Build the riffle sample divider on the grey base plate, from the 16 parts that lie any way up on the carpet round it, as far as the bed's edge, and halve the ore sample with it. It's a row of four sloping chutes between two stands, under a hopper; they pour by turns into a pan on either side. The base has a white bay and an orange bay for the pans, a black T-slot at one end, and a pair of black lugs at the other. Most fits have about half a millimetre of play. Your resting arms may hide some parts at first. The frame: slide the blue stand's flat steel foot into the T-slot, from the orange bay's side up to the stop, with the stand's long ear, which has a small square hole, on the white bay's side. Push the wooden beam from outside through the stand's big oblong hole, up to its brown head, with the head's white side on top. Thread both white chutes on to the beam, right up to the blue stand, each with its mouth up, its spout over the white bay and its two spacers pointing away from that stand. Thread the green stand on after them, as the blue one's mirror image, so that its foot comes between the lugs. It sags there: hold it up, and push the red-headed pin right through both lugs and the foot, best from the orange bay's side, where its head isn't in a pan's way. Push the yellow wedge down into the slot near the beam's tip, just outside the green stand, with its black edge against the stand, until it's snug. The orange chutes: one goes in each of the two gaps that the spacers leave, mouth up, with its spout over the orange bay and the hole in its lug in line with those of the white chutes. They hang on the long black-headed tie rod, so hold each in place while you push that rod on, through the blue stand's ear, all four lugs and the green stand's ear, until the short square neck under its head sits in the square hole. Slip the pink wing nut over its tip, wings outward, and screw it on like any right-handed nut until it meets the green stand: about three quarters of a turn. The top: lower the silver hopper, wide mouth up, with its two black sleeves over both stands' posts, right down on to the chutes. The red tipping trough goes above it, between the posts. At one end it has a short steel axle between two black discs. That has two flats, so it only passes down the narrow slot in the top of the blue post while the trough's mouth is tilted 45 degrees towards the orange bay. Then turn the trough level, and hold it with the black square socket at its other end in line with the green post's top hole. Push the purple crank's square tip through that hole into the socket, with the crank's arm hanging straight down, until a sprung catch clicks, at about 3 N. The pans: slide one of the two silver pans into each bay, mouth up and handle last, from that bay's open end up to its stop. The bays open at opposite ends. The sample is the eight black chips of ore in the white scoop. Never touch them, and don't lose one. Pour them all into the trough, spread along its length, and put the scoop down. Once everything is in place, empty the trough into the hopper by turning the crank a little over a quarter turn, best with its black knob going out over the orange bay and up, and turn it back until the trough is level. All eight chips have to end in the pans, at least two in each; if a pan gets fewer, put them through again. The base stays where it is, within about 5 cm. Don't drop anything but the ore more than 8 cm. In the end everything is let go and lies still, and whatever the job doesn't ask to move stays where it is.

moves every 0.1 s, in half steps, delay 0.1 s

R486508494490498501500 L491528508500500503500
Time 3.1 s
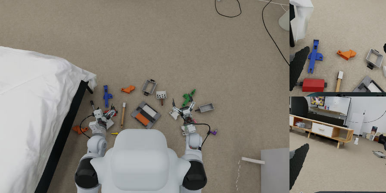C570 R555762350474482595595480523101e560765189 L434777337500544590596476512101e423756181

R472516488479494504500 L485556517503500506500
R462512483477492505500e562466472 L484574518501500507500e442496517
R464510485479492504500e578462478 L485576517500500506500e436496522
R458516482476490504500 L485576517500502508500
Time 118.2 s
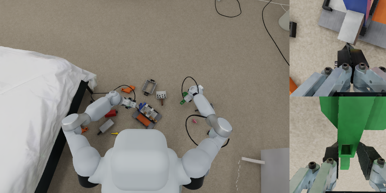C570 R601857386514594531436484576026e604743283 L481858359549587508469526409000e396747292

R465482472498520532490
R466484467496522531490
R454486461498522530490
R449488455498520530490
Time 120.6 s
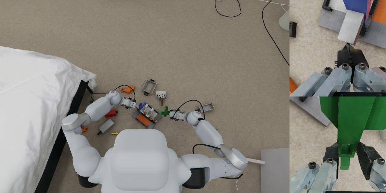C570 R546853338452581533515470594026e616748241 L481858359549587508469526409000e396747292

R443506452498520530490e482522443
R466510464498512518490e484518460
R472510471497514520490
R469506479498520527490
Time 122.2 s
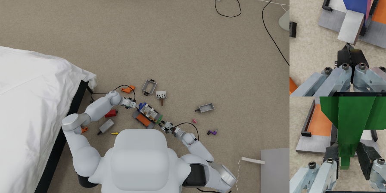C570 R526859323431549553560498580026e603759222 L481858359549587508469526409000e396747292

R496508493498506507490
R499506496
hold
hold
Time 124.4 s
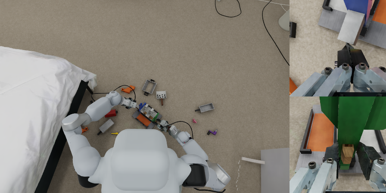C570 R518859328432550554563501578026e598764224 L482858359549587508469526408000e396747292

R486498511
R487498510
R491498505
R496498504
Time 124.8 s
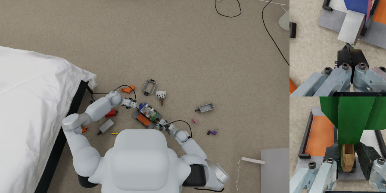C570 R516859329432550554563501578026e597764225 L482858359549587508469526408000e396747292

R497498503
R497498503
R497498503
R497498503
R496498501
R496498501
R496498501
R497498503
R497498503
R496498501
R496498501
R499498499 L500502500
R502496496
R502496496
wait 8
R497500503
R496500504
R493500504
R491500505
R493500507
R494498506
R493498504
R493498504
R494498506
R493498504
R493498504
R493498504
R493498504
R494498506
R494498506
R493498504
R493498504
R494498506
R493498504
R493498504 L473480501
R494498506 L448458503
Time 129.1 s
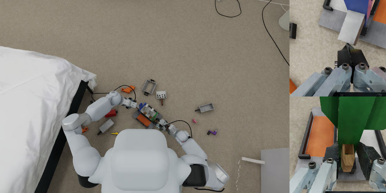C570 R516859329432550554563501578026e597764225 L481857358550587507468525409000e394746291

R494498506 L448456483493500501540
R496498504 L464460465487502504540
R496498504 L476466448484502504540
R497498503 L482476473491500503540
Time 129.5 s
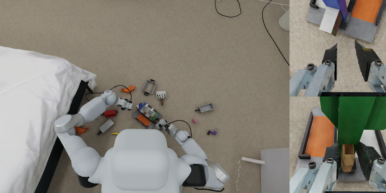C570 R516859329432550554562501578026e597764225 L473850349548588498467516407039e387742289

L480482470490500504540
L479478454484502504540
L473474446483502505535
L481482468490500504522
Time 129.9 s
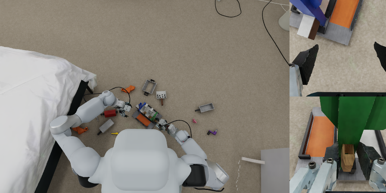C570 R515859330432550554562501578026e597765225 L469846338546588487465505407091e383739287

L482482467490500504510
L479478451486502505500
L475476444483502505500
L482482467489500503500e489498486
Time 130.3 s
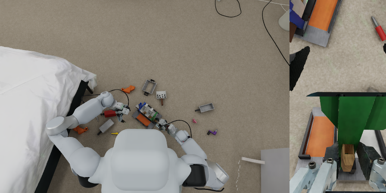C570 R515859330432550554562501578026e597765225 L466842327543587477463493407101e380737285

L481484468490500504500e489498486
L479478454486500505500
L477476447483502505500
L483484464490500504500
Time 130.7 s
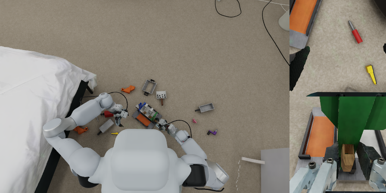C570 R515859330432550554562501578026e597765225 L463839316540585466461482409101e378736282

L485488476493500504500
L484486474491500503500
L485488476491500503500
L486492483494500503500
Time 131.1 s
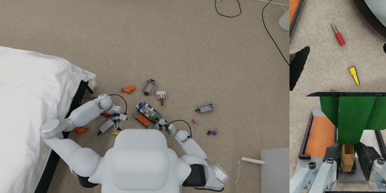C570 R515859330432550554562501578026e597765225 L461836310538583460461476411101e376734281

L490494487494500503500
L489494491
L489494494497498503500e493482507
L490494496e494480508
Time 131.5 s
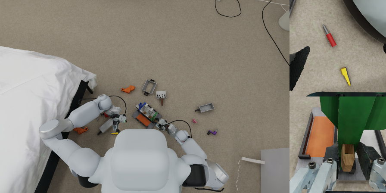C570 R515859330432550554562501578026e597765225 L460835305538582456461471413101e375733281

L490496498500498503500
L489496497497498503500
L493498501
L493500507
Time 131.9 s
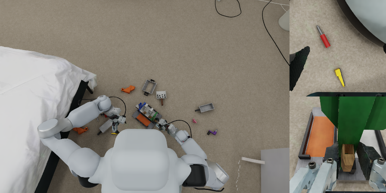C570 R515859330432550554562501578026e597765225 L459834303537581455461469413101e375731281

L494500511
L494500511
L494500511
L494500508
L496500507
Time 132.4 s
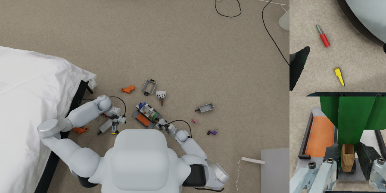C570 R515859330432550554562501578026e597765225 L459834304537581455461469413101e375731281

L497500506
L498500504
hold
hold
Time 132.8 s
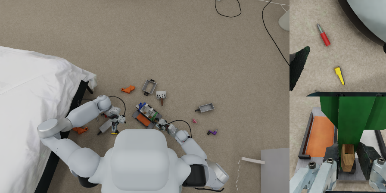C570 R515859330432550554562501578026e597765225 L458834304537582455461469413101e374731280

L506514500507488499500
L514528498514478498500
L516532482514476498500
L520530481516476496500
L520530484516474496500
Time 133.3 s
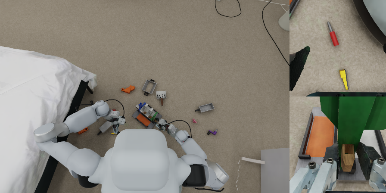C570 R515859330432550554562501578026e597765225 L461841305544586473478481404101e370731273

L519530482514474498500
L519526482513478496500
L517522483511482497500
L513518488509484497500
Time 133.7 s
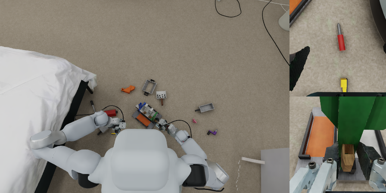C570 R515859330432550554562501578026e597765225 L463847303548587491495492400101e367731265

L510508490503492497500
L507508493503494500500
L510508499507490499500
L512510489506490497500
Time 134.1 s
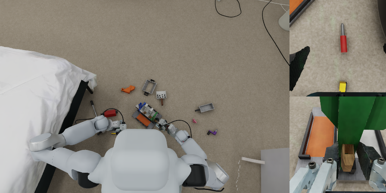C570 R515859330432550554562501578026e597765225 L465849303549587498503497400101e367732262

L509512489504490499500
L510512493504490499500
L509506495503494497500
L506500494
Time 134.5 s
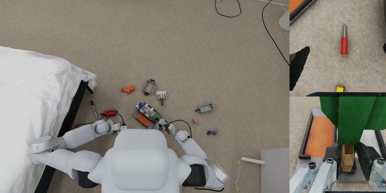C570 R515859330432550554562501578026e597765225 L465852302550587504509500400101e367733260

L504498499
L504498499
L504498499
L504498499
L504498499
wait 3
L494514500500500500460
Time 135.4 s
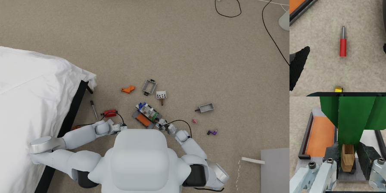C570 R515859330432550554562501578026e597765225 L466851302550586504509500400101e367734259

L490528498500502500460
L483538500500502503460
L482538495500502503460
L483538494499502501471
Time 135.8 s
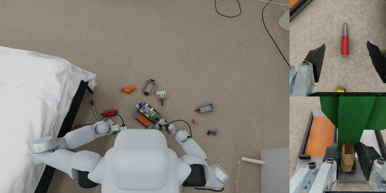C570 R515859330432550554562501578026e597765225 L465856302551586505508501400049e368736260

L482540495499502501484
L482544495499502501495
L482544492
L485532493
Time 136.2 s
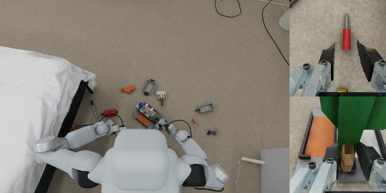C570 R515859330432550554562501578026e597765225 L462864302551586504507500400033e370738260

L493526496
L503526497
L506526494
L502522496
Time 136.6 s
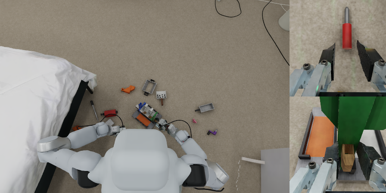C570 R515859330432550554562501578026e597765225 L463868302551586504507500400033e371741261

L500518497
L501516499
L504516496
L504518496
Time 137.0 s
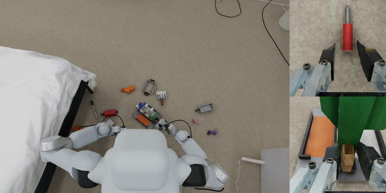C570 R515859330432550554562501578026e597765225 L464871302551586504507500400033e373743262

L500514494
L496508496
L494504497
L497504497
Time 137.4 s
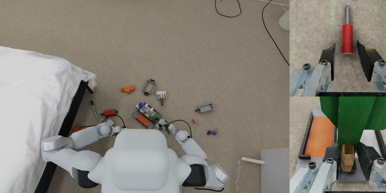C570 R515859330432550554562501578026e597765225 L464872302551586504507500400033e374744262

hold
hold
hold
L500500500500500500474
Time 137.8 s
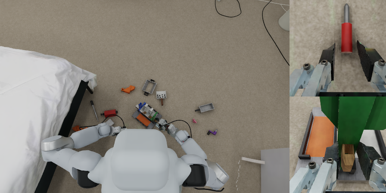C570 R515859330432550554562501578026e597765225 L464873302550586503507500400033e374744262

L500500500500500500474
L500500500500500500483
L500500500500500500492
L500500500500500500492
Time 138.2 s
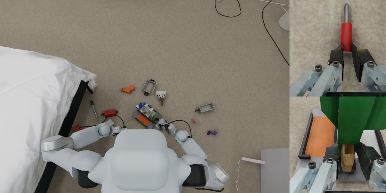C570 R515859330432550554562501578026e597765225 L464873302550586503507500400015e374744262

L500500500500500500492
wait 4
L500482500
L500466500
L501444501
L506430503
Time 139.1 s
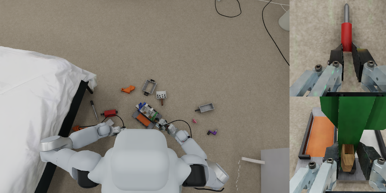C570 R515859330432550554562501578026e597765225 L463867301550587503507499400015e372741261

L507452504
L510480504
L503496500
hold
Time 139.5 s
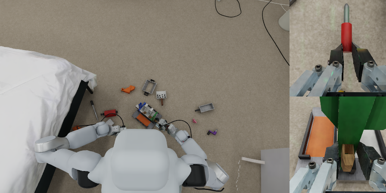C570 R515859330432550554562501578026e597765225 L464861301550586503507500400015e370739260

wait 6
L515500505499484501490
L530500508500468503490
L555498506500466500490
L565498505499466499490
L572496512500470500490
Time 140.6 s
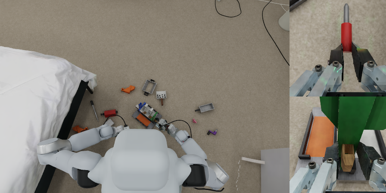C570 R515859330432550554562501578026e597765225 L472862304546587515531500405015e373744258

L573498510500476500490
L577496512501478499490
L546498508500486500490
L548498507499488499490
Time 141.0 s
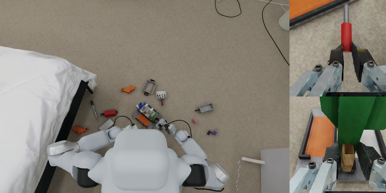C570 R515859330432550554562501578026e597765225 L486861306544587521545499411015e381755256

L555502517501480501490
L572500512500478500490
L545504504499486499490e535526516
L532512508500484500490e531520518
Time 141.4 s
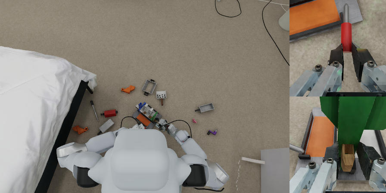C570 R515859330432550554562501578026e597765225 L497861308541587527557499418015e390763254

L528520512501480504490
L538516500499482501490
L523514501499486501490
L511516506499486501490e519510515
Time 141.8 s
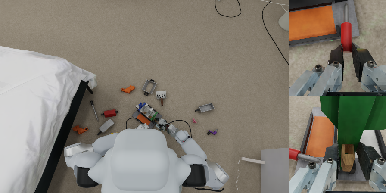C570 R515859330432550554562501578026e597765225 L503864310536588532566500425015e397767255

L510516504500486500490e516504523
L510514504501490501490
L510514499500490503490
L510514499500488503490
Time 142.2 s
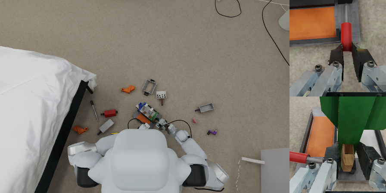C570 R515859330432550554562501578026e597765225 L505866311532588535573500432015e400769257

L508514500500488500490e515502522
L507512502500490500490e508496534
L498506504
L501502501
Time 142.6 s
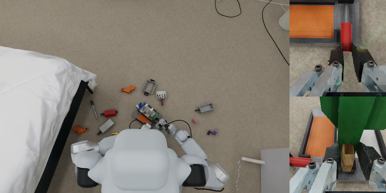C570 R515859330432550554562501578026e597765225 L506868311529588536577500437015e403770259

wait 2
L500502503
R500502500 L501502507503502500490
L504502510
L507502507e500490535
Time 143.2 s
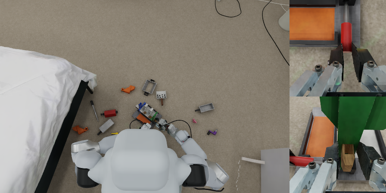C570 R515859330432550554562501578026e597765225 L506868312530588537577501436015e403770261

L507502507503500497490e500488538
L507500513506502497490
L508500514507500496490
L511500517507500493490
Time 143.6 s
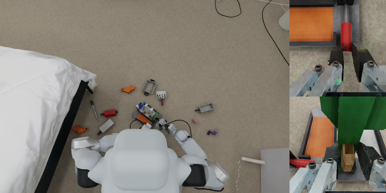C570 R516859330432550554563500578026e597765225 L507869312531587538577501436015e403768265

R500502494 L512496519504500496490e504494521
R499502493 L514492520e506494527
R499502493 L512492519
R497504491 L511492517
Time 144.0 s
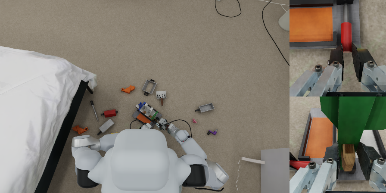C570 R516859331433549555563500578026e596765225 L507870313532587539576501436015e403768267

R496504490 L509490516
R496504490 L509490516
R496504490 L509490516
R496504490 L509490516
R496504490 L509490516
R496504490 L509490516
R496504490 L509490516
R496504490 L509490516
R496504490 L509490516
R496504490 L509490516
R496504490 L509490516
R496506490 L507490513501498499490
R496506490 L504488510500496500490
R496506490 L500488506
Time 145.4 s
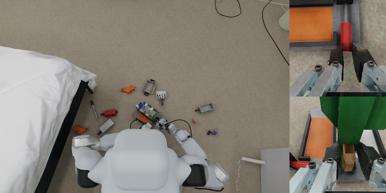C570 R516859331433549555563500578026e596765225 L507870313531587538577501436015e404768267

R497506491 L500488503500496503490
R497506491 L499492501503498506490e507496519
R500506494 L503492503506498506490e511496526
R502506496 L504494504510500507490
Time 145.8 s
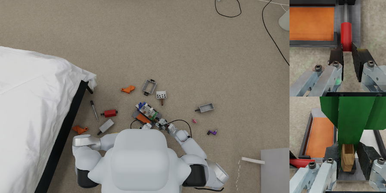C570 R515859330432549554563500578026e596765225 L506869313526588540578505438015e405768268

R503504497 L508494506511502509490
R501504499 L510496507506502500490
R501504499 L511496506499500490490
L511496509492498483490e478480521
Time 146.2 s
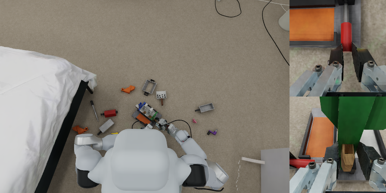C570 R515859330432549554563500578026e596765225 L507869312526587542578507438015e405767270

L510496510486498477490e473474523
L507494516493500481490
L507494519499500487490
L507492519508500500490
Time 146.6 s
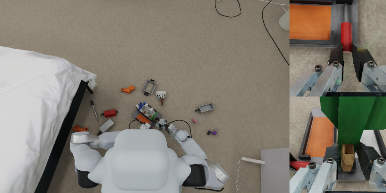C570 R515859330432549554563500578026e596765225 L507870312536587535578493438015e402765272

L507492521515500510490
L509492521519500515490
L508490523519498515490
L512490524507498502490
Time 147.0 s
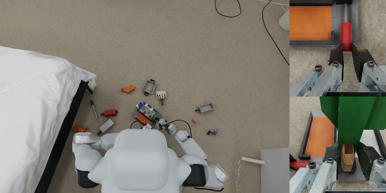C570 R515859330432549554563500578026e596765225 L507870312527586543578507438015e404766272

L513490526496500487490
L512488527496500487490
L511486526503498494490
L512486524504498496490
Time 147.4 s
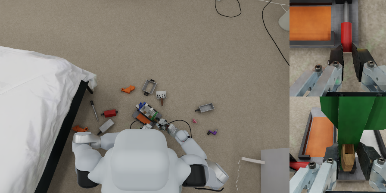C570 R516859330432549555563500578026e596765225 L507871312531587539578501437015e404766272

L512486524504498496490
L512486524504498496490
L512486524504498496490
L512486524504498496490
L512486524504498496490
L512486524504498496490
L512486524504498496490
L512486524504498496490
L512486524504498496490
L512486524504498496490
L508486520503498497490
L505484517501498499490
L501484516500498500490
L500484511501498501490
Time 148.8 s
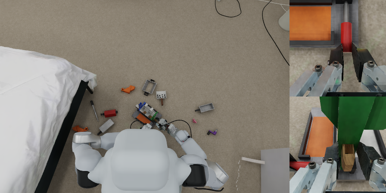C570 R516859330432549555563500578026e596765225 L507870312530587538578501437015e404766273

L497486508500500503490
L497490503e497490517
L497492506503500506490e507494519
L496496501508502512490
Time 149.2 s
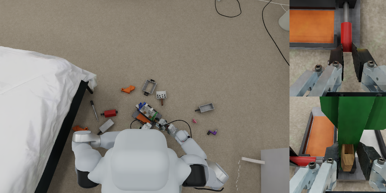C570 R515859330432550554562501578026e596765225 L506868313527588539578503438015e405765274

L501498501508502512490
L504498502507500507490
L506500503497500494490
L504500502489500486490e482480522
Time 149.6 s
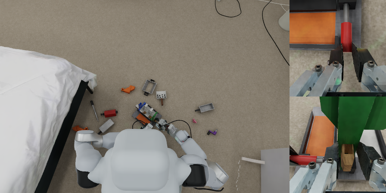C570 R515859330432550554562501578026e596765225 L507868313525588541577508437015e406765275

L504498504486498483490e475476523
L506498506488500481490
L503502506495500489490
L503502506
